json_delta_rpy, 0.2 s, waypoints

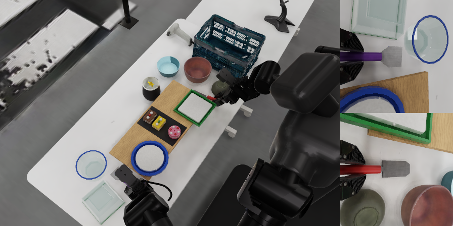R 369 -266 35, 53 2 -85, 4 -100 0, 17. L 440 310 80, 52 -15 -84, -14 -99 9, 18. Camera 91 552 1332, 28 -42 -86, -83 -55 0

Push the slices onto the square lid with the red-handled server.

{"right": {"position": {"x": 0.1, "y": 1.5, "z": 10.5}, "rotation": {"roll": 0.0, "pitch": -0.1, "yaw": 0.2}, "grip": 0.00}, "left": {"position": {"x": 0.0, "y": 0.0, "z": -0.1}, "rotation": {"roll": 0.0, "pitch": -0.1, "yaw": 0.0}, "grip": 0.00}}
